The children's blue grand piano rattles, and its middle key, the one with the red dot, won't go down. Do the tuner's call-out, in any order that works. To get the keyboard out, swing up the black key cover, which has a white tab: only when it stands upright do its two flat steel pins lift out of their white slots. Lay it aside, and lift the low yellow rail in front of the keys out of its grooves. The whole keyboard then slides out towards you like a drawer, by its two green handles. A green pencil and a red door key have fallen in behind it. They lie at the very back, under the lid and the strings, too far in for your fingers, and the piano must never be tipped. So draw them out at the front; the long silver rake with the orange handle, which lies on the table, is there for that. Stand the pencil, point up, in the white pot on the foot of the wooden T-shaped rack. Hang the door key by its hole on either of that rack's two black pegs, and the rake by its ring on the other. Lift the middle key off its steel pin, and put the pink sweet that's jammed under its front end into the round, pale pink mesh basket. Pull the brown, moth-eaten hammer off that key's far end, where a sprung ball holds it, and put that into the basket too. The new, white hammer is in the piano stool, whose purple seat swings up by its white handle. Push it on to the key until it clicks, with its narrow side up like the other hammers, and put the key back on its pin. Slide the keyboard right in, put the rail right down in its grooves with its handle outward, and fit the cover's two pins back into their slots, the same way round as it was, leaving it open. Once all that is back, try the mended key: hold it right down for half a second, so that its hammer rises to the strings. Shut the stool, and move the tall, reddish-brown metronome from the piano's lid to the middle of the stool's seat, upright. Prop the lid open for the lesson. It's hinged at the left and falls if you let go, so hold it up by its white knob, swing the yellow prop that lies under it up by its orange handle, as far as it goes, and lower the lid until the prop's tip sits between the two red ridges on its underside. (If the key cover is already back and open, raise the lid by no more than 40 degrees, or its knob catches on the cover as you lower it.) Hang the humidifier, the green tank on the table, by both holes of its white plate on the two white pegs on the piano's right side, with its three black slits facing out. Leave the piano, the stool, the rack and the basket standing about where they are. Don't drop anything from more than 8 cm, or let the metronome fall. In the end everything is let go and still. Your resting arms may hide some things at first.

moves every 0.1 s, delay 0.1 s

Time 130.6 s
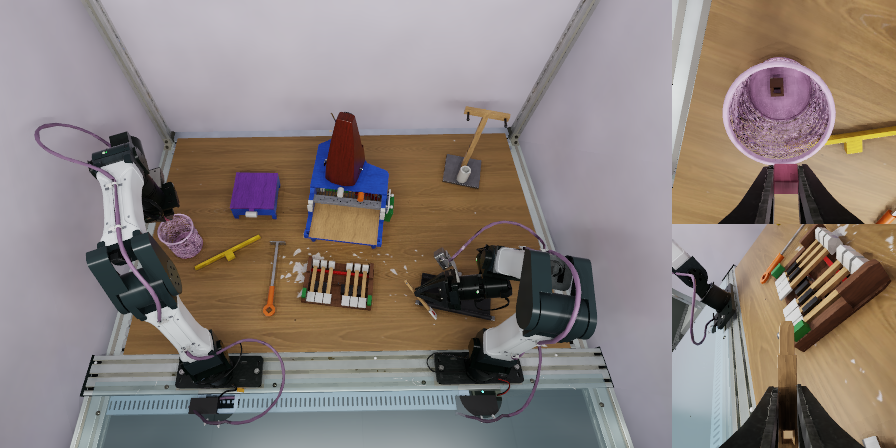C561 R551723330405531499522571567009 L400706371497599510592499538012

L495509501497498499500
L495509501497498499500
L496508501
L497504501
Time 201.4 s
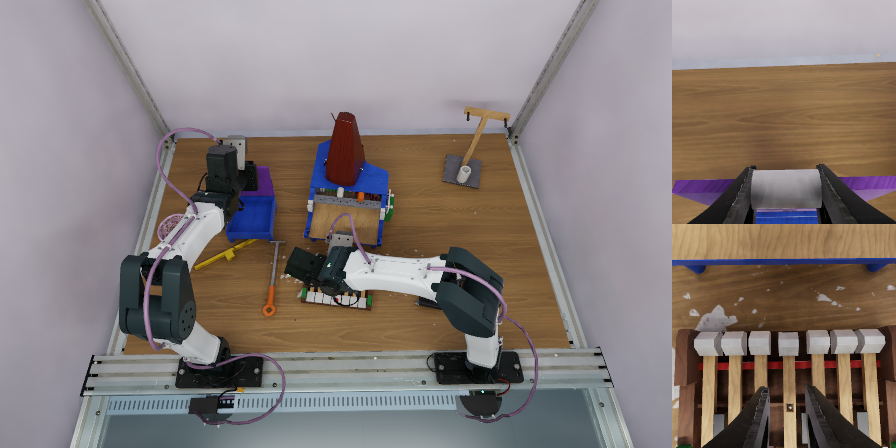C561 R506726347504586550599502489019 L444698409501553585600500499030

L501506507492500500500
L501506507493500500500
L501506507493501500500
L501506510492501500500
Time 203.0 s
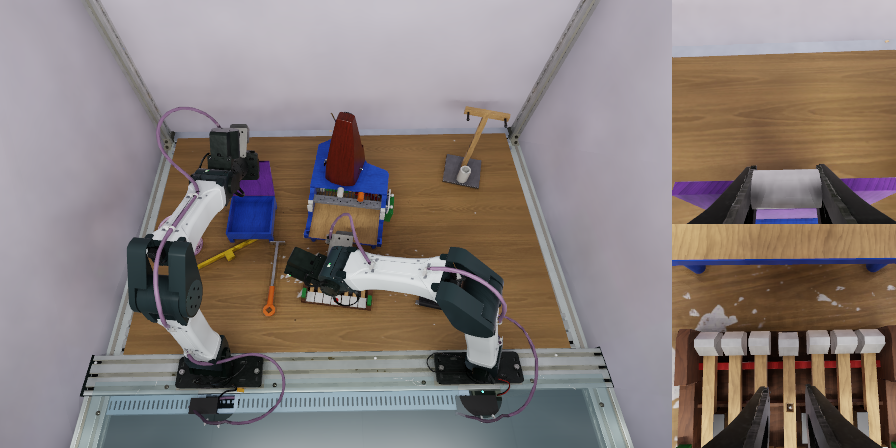C561 R506726347504586550599502489019 L444699415500563577600500500030

L501503499
L501503499
L501503498499500500514
L501503498499500500508
L501502499499500500505
L498502499
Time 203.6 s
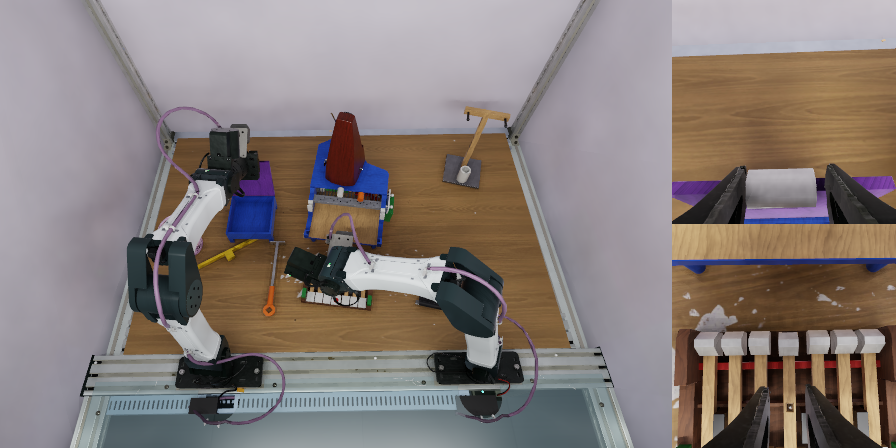C561 R506726347504586550599502489019 L445699415502564577600499499041

L498502499
L498502499
L498502499
L497500500495499501500
L496497502491498501500
L497497502492499500500
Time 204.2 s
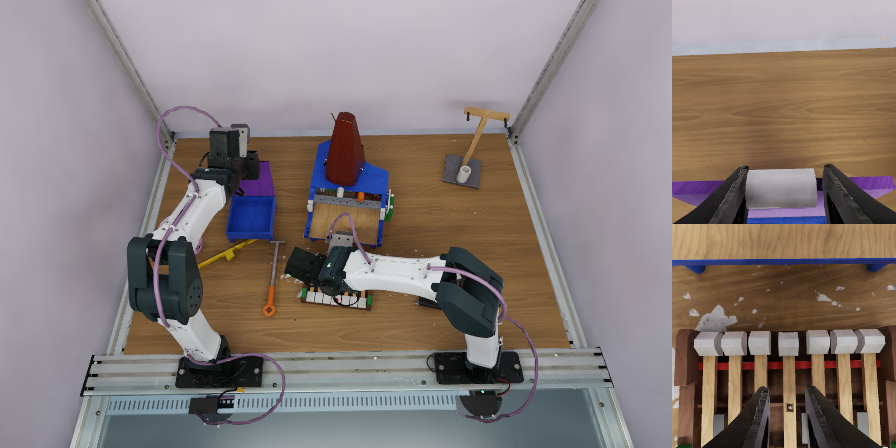C561 R506726347504586550599502489018 L445699415501565576600499499038

L498497500495499500500
L498496498
L498496498
L498496498
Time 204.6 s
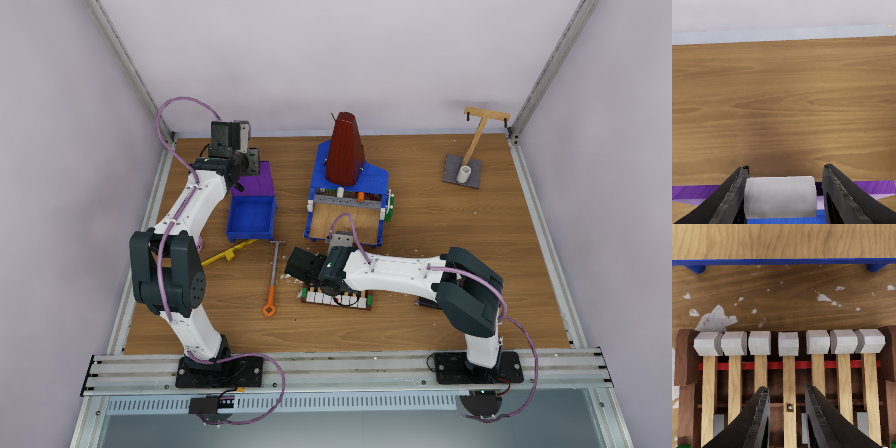C561 R506726347504586550599502489018 L445700415501570572600500499038

L498496499
L498496499
L498496499
L499496499
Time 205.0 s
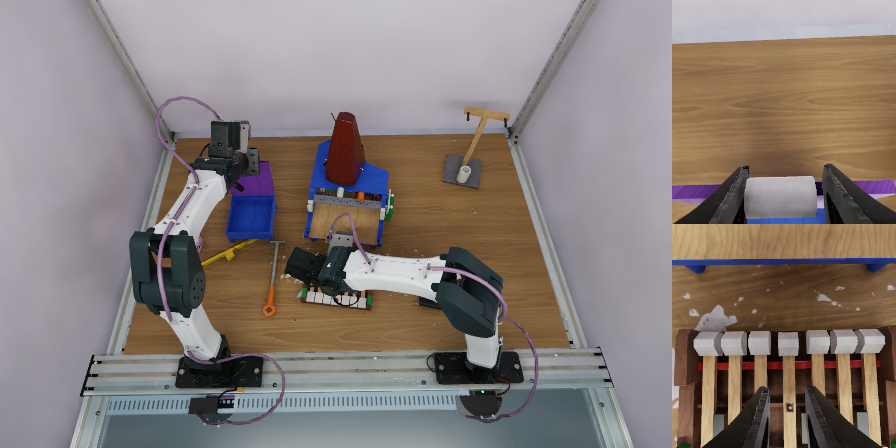C561 R506726347504586550599502489018 L445700415501570571600500499038

L499496499
L499496499
L499496499
L499497499
L499497499
L499497500
L499497500
L499497501
L499497501
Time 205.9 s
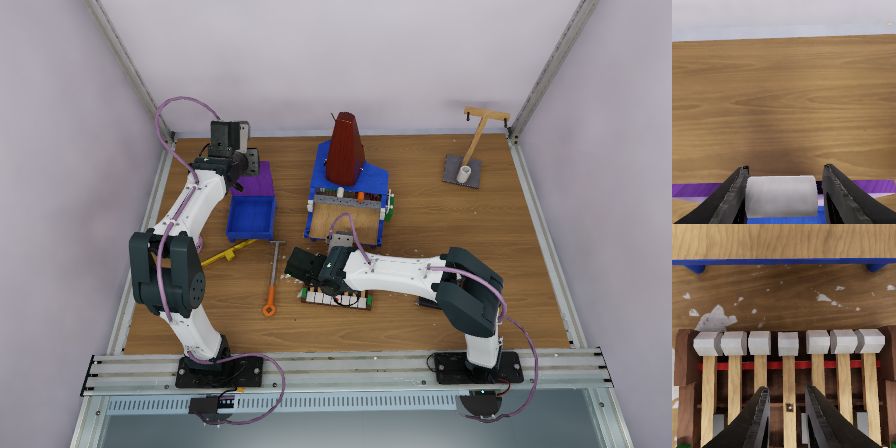C561 R506726347504586550599502489018 L445699415501571571600499499038

L500497501
L500497501
L500497502
L501497502
L500496502
L500495503503500500500
L501493503503500500500
L501494503503500500500
L501494503503500500500
L501495503503501500500
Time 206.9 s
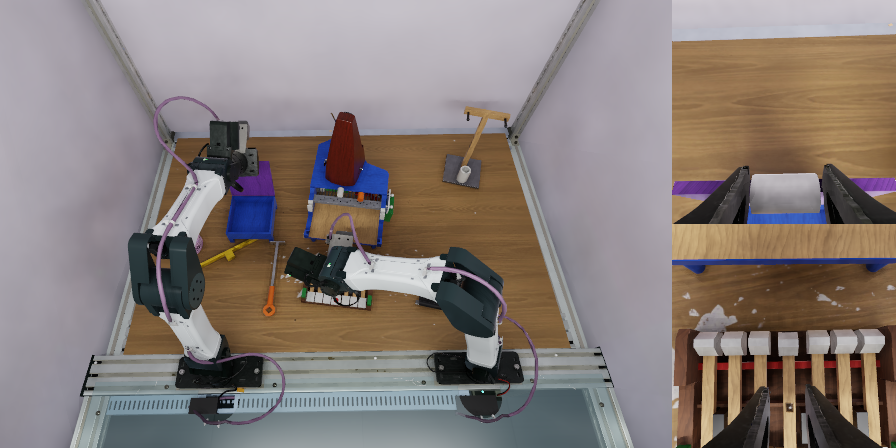C561 R506726347504586550599502489018 L444699415501570571600499500038

L501495503
L501496503
L501496503
L501497503
L501499503
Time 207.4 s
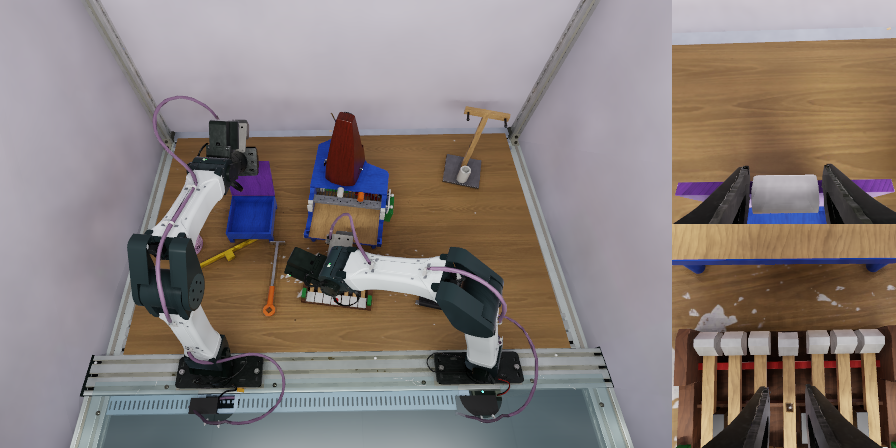C561 R506726347504586550599502489018 L444698415501569572600499500038

hold
hold
L500502499
L500503499
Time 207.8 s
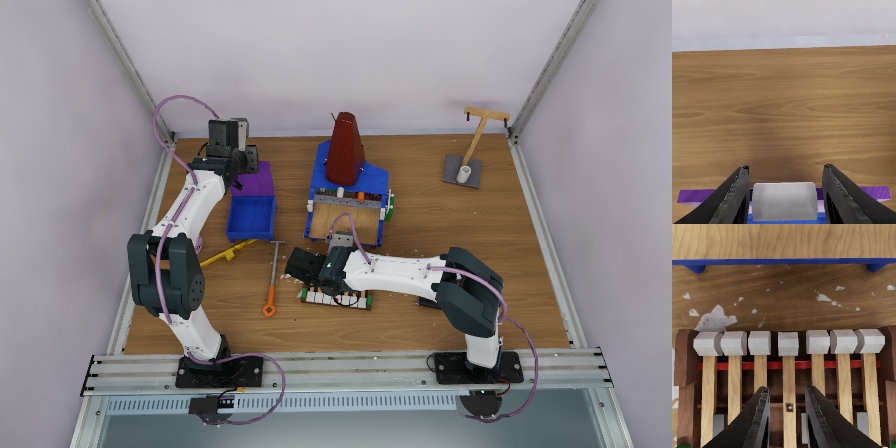C561 R506726347504586550599502489018 L444697416501568573600499500038

L499503499
L500503499
L500503499
L500503499
L500503499
L500503499
L500502499
hold
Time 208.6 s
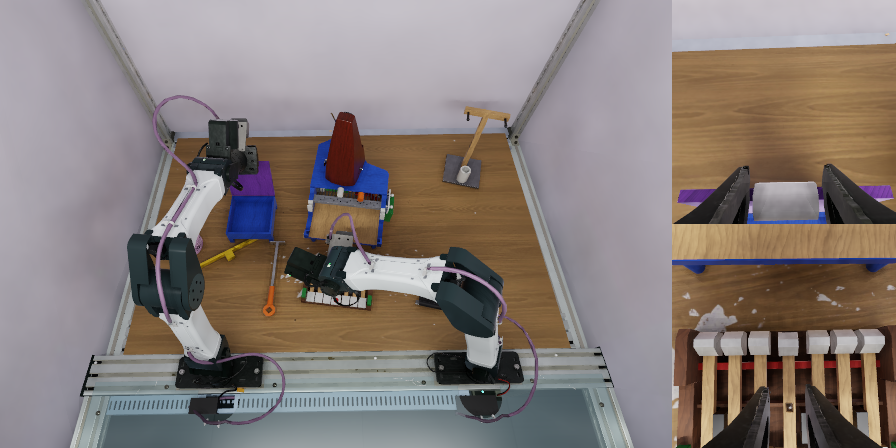C561 R506726347504586550599502489018 L444697416501568573600500499038

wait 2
L500500497
L499500494
L499500494
L499497496
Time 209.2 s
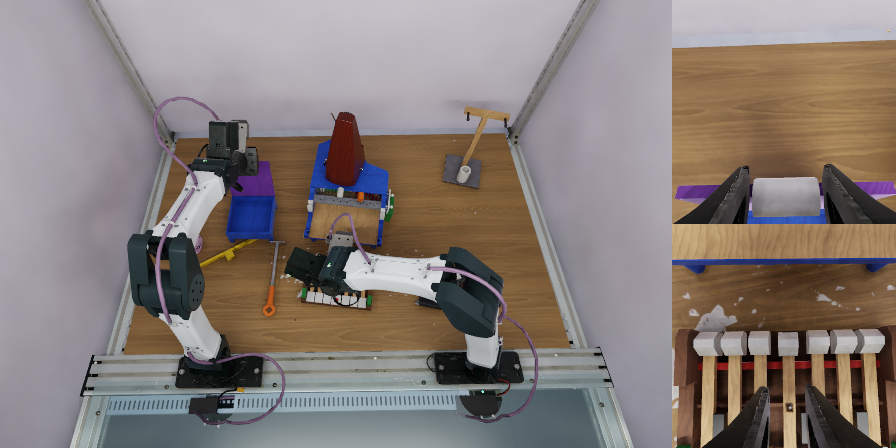C561 R506726347504586550599502489018 L444698415501569573600500499038

L500495499
L500496499
L500496500
L500496500
L500497500
L500497500
L501498500
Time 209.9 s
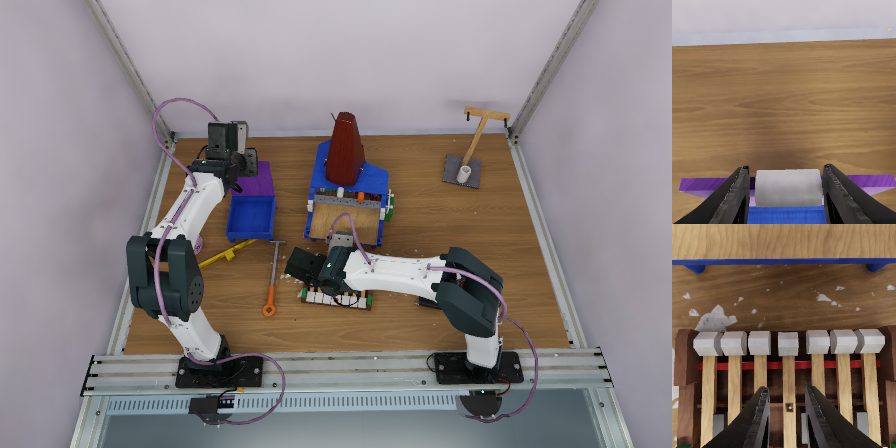C561 R506726347504586550599502489018 L444698414501569573600500499038

hold
hold
hold
L500499500500500500495
L501500500500500500495
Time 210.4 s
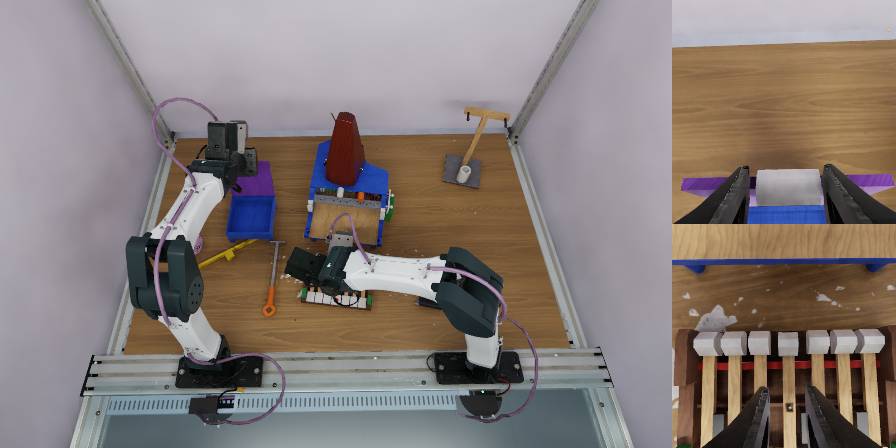C561 R506726347504586550599502489018 L444698414501569573600500499037

L501499500500500500492
L501500500500500500492
L500500500500500500492
L500499500500499500492
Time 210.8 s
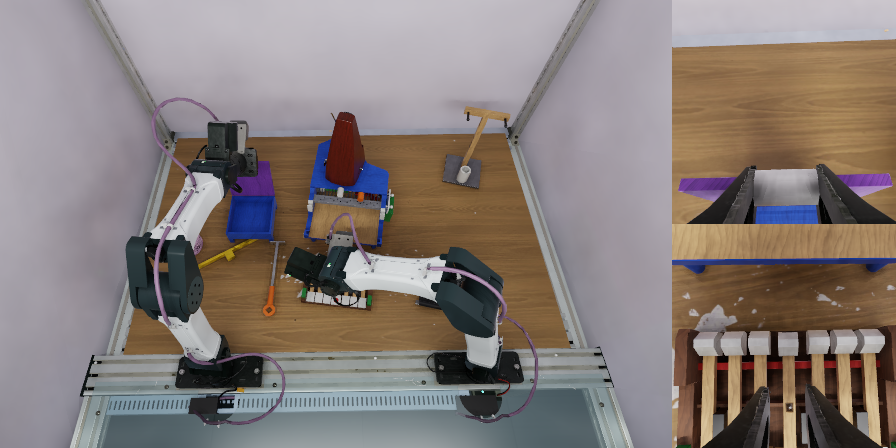C561 R506726347504586550599502489018 L444698414501569573600499499030

L499499500500499500495
L499499500500499500495
L500500500500499500506
hold
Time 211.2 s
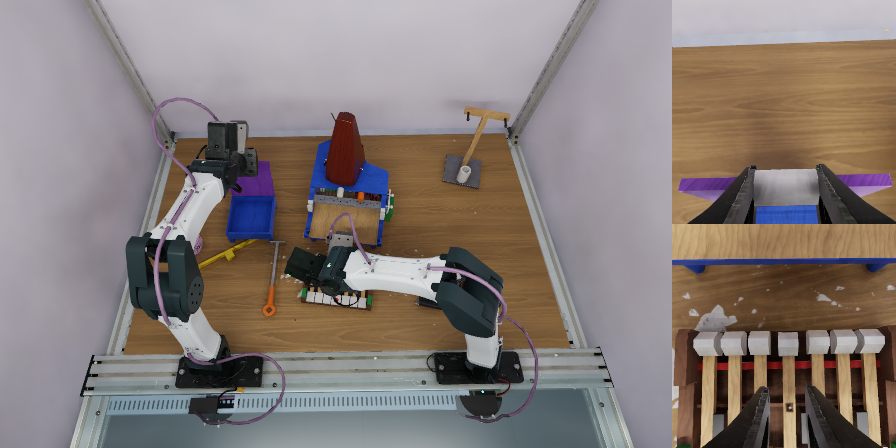C561 R506726347504586550599502489018 L444698414501569573600499499030

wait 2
L499499490
L499499480
L499500470
L498502466
L499505467
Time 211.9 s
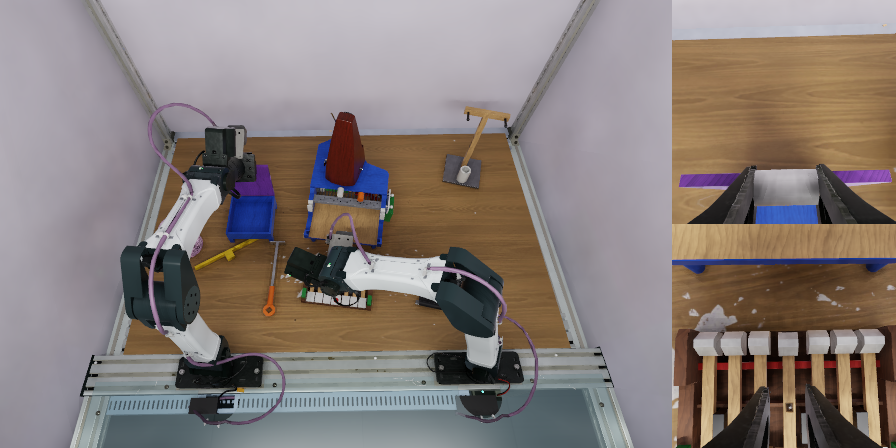C561 R506726347504586550599502489018 L444697408501569573600499499030

L500507469
L500510470
L500511472
L499508483
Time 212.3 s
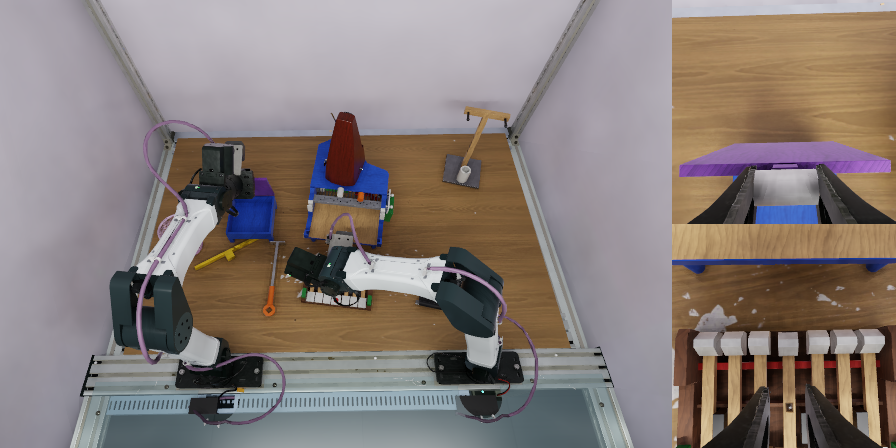C561 R506726347504586550599502489018 L444699397501570572600499499030

L499509487
L500508490
L500510488
L500508491
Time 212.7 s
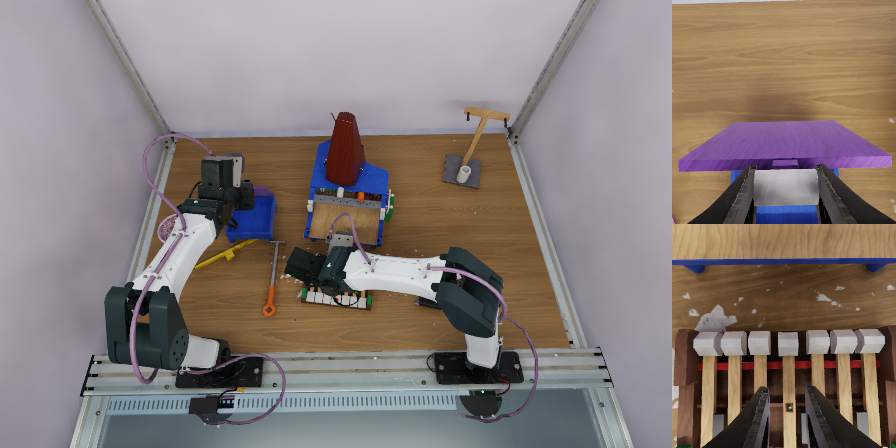C561 R506726347504586550599502489018 L444701392501570572600499499030

L500507494
L500506496
L500507495
L500507495
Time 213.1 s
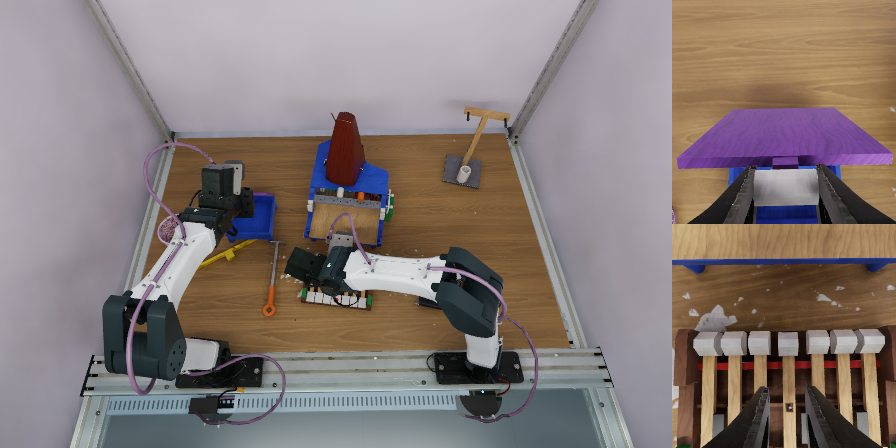C561 R506726347504586550599502489018 L444703388501570572600499499030

L500507495
L500507495
L500506496
L500504499
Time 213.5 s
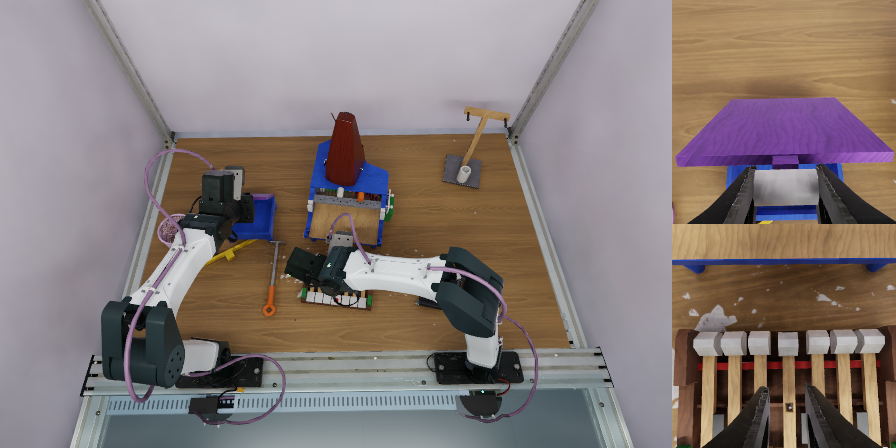C561 R506726347504586550599502489018 L444705385501570572600499499030

L500503501
L500502502
L500502502
L500502502
L500502502
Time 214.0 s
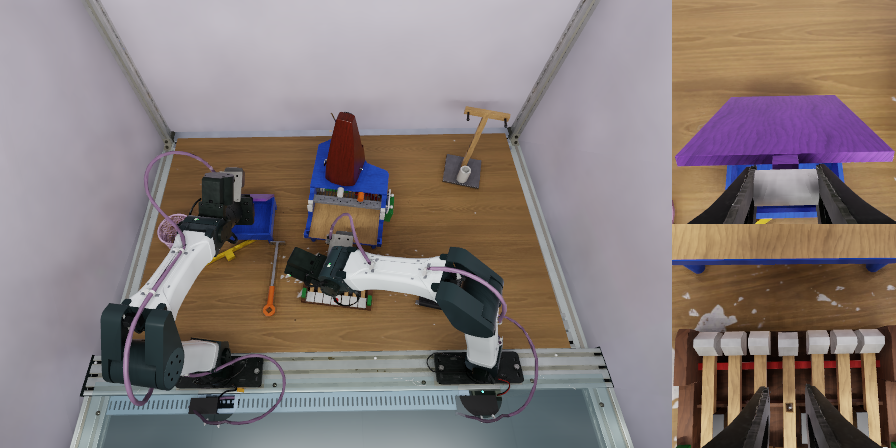C561 R506726347504586550599502489018 L444705385501570572600499499030

L500502502
L500502502
L500502502
L500503501
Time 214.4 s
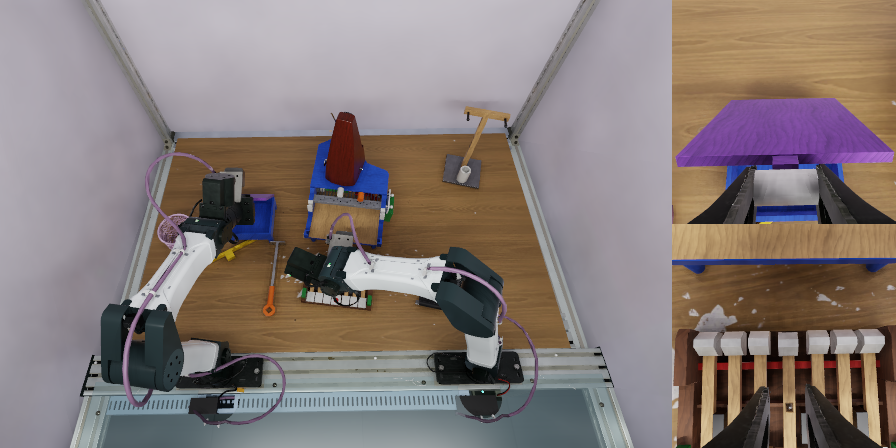C561 R506726347504586550599502489018 L444705385501568573600499500030

L500503501
L500503500
L500503500
L500513494
L499522488
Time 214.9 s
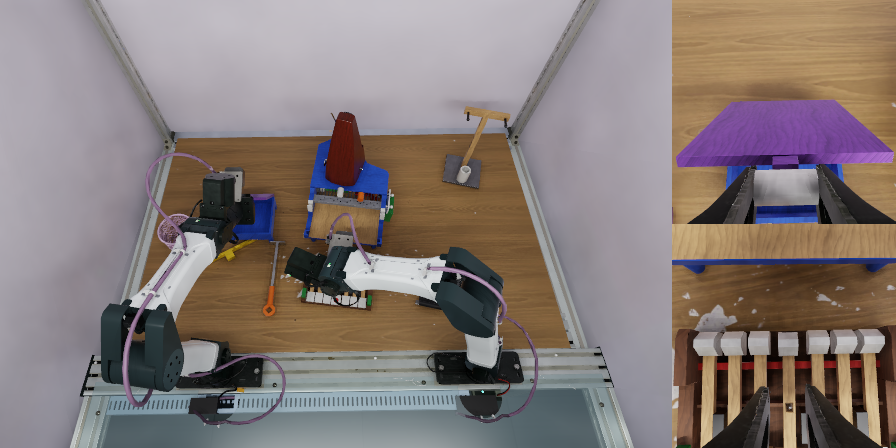C561 R506726347504586550599502489018 L444705385500567574600499500030

L499533488
L500540490497501500500
L501539502
L503534512
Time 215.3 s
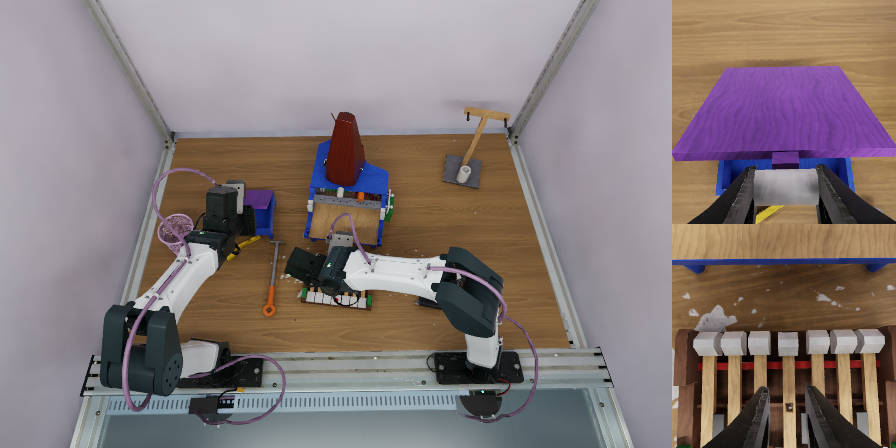C561 R506726347504586550599502489018 L443714381500569573600499501030

L503529521502503500500
L503521525503503500500
L503510522505503500500
L504505521505504500500
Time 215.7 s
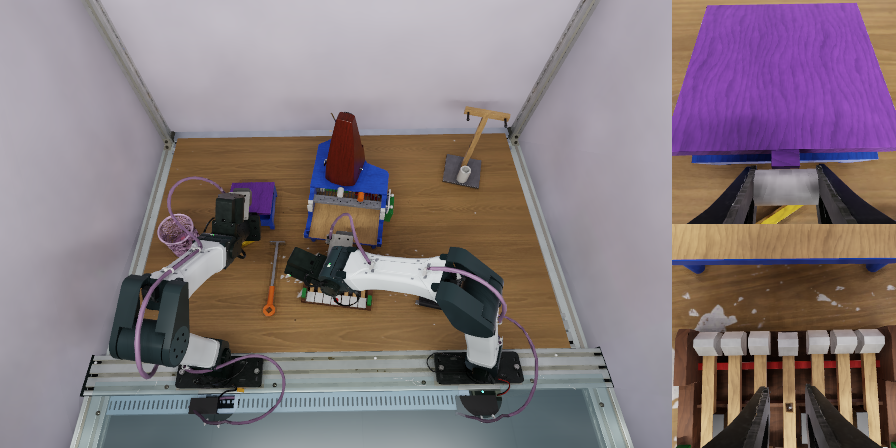C561 R506726347504586550599502489018 L444726384500572570600499501030

L503501520506504500500
L502502520505504500500
L502502518504504500500
L501499517504504500500
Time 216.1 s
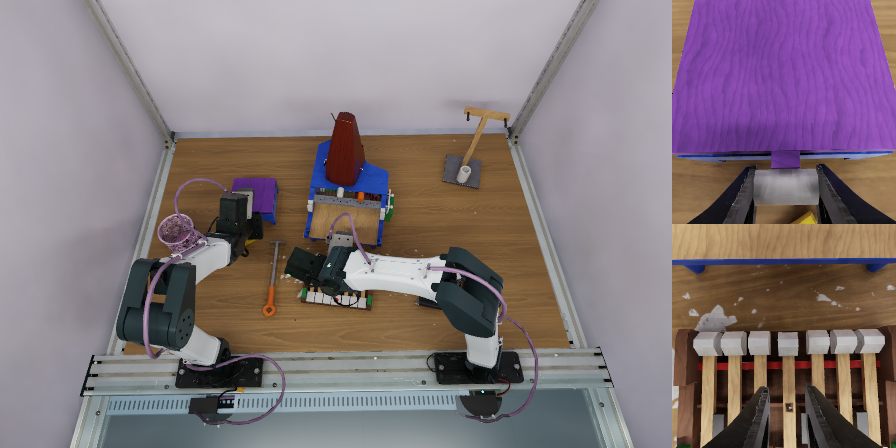C561 R506726347504586550599502489018 L444730387500571570600499501030

L501496516505503500500
L501495516505503500500
L501496516505503500500
L501498515504503500500
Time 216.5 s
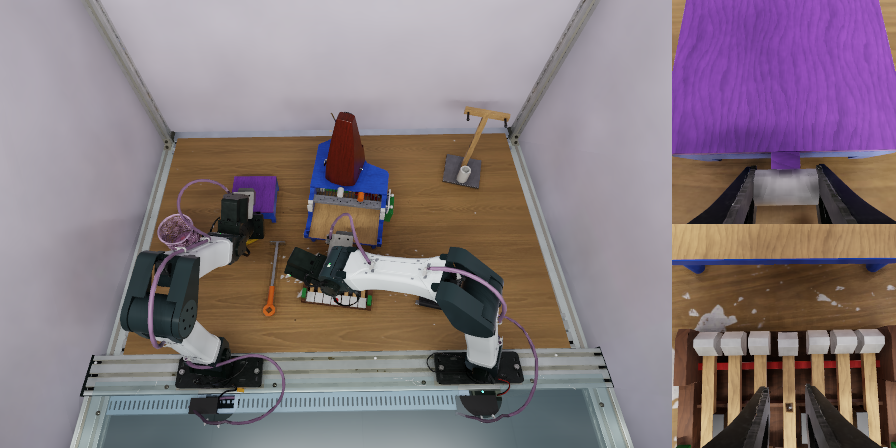C561 R506726347504586550599502489018 L445732389500571571600499501030

L501498512503503500500
L501498509502503500500
L500498507501503500500
L500499506500503500500
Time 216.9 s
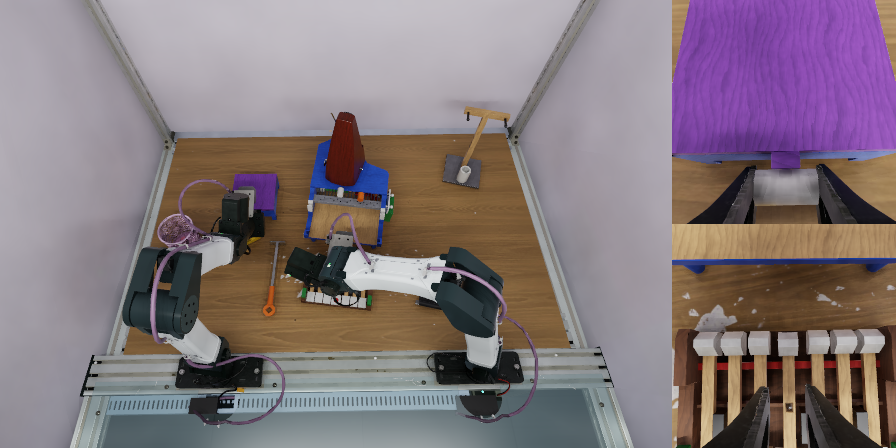C561 R506726347504586550599502489018 L445732391500569573600499500030

L500498506500503500500
L500498506500503500500
L500498505
L500499504
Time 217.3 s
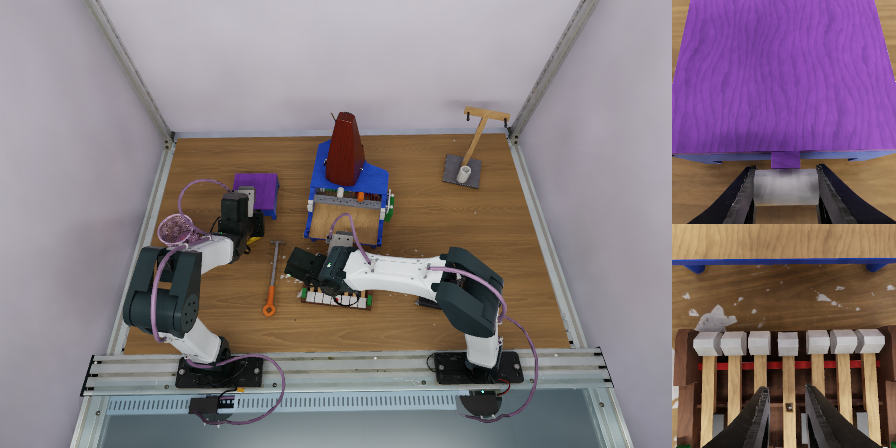C561 R506726347504586550599502489018 L445732392501568573600499500030

L501499503
L501499501
hold
hold
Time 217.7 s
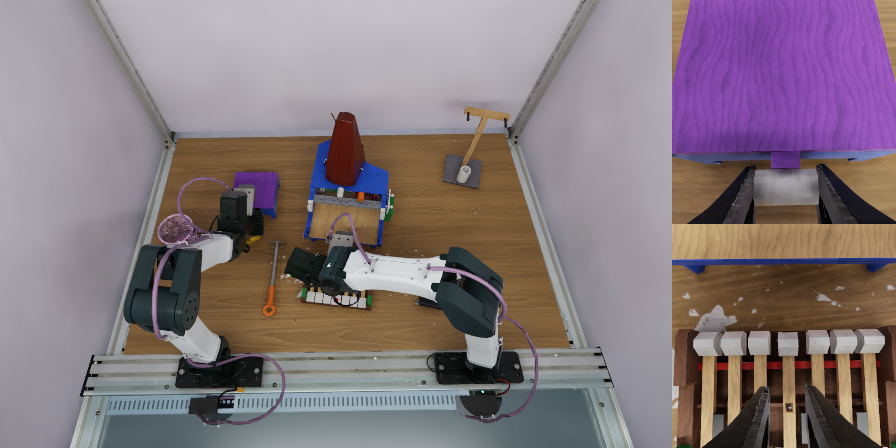C561 R506726347504586550599502489018 L444732393502568573600499498030

hold
hold
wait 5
L501499500500500500524
L501499500500500500524
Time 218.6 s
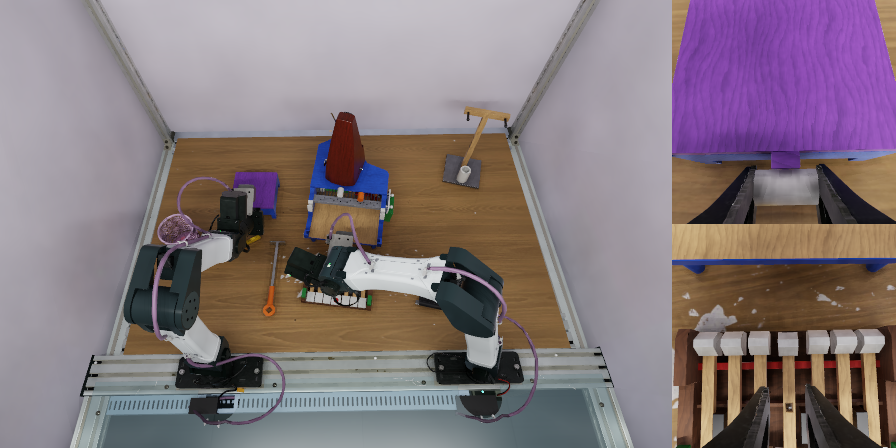C561 R506726347504586550599502489018 L444732393502568573600500498033

L500499500500500500518
hold
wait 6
L500492491
L500484483
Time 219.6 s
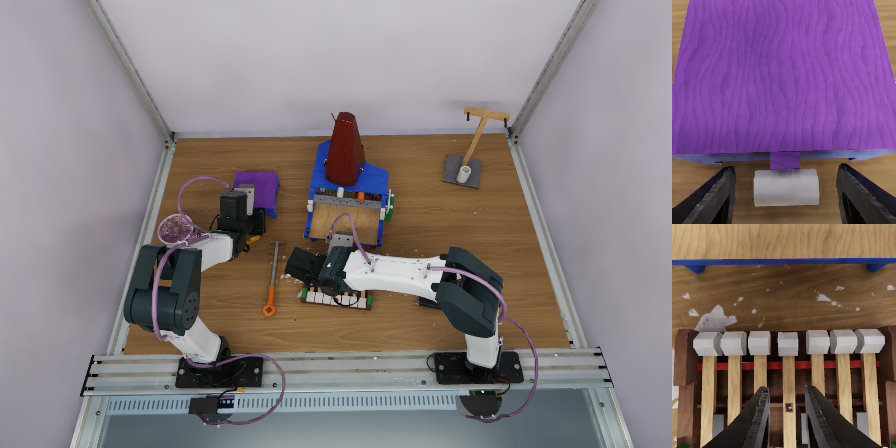C561 R506726347504586550599502489018 L444732393502569573600500498053

L499477475
L498478469
L515480475497502500536
L532482484495504500536
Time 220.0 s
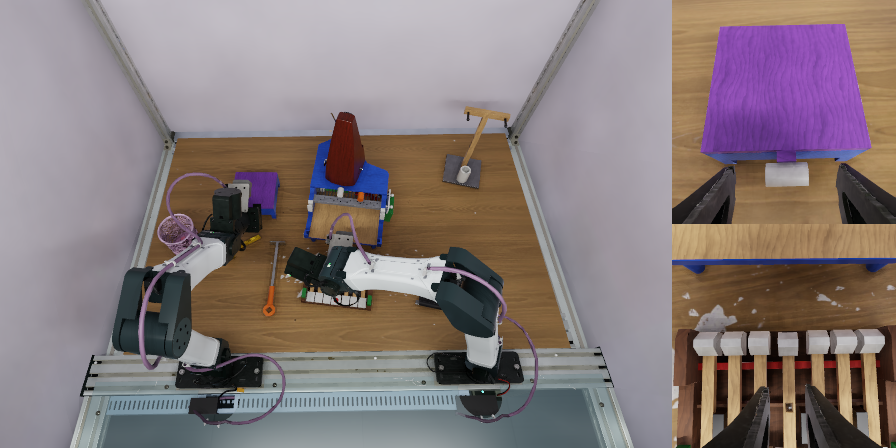C561 R506726347504586550599502489018 L444720390502564577600499498059

L546477495495506500523
L549464506498505500500
L545457510500504500500
L543461509499503501500
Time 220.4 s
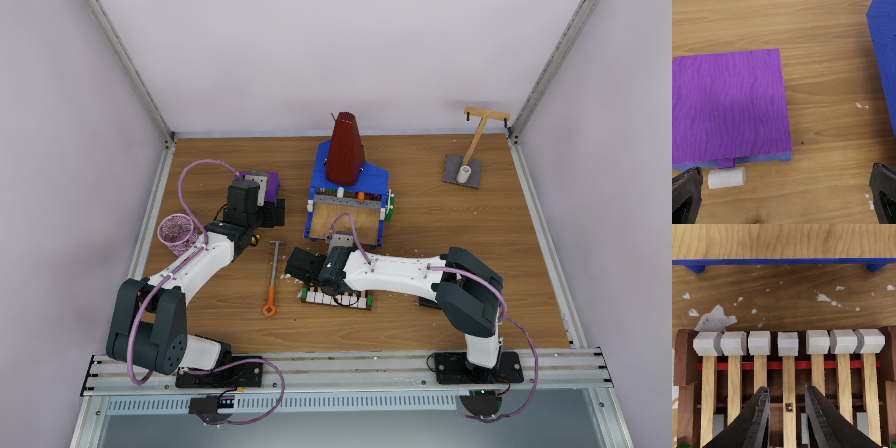C561 R506726347504586550599502489018 L459709390510563577599498488089

L543468508497503502500
L543472507496503503500
L544472508497503503500
L543470508498503503500
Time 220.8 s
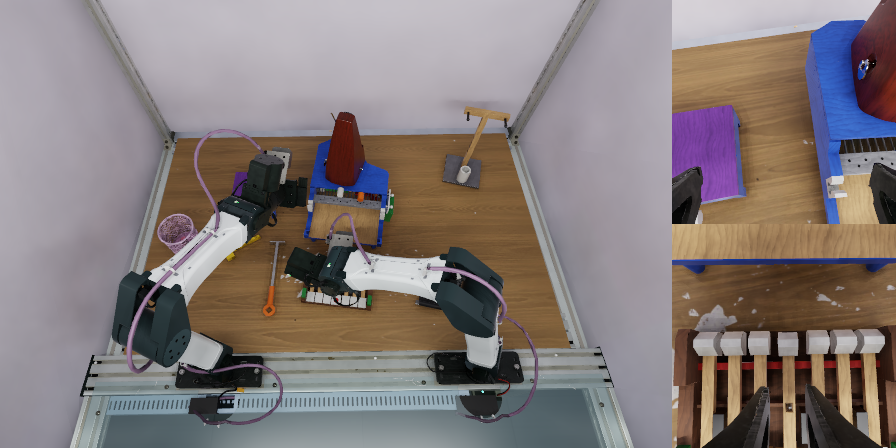C561 R506726347504586550599502489018 L475692394517560578598497481089

L543469509498504503500
L544469510498504503500
L544470510498504503500
L544472510498504504500
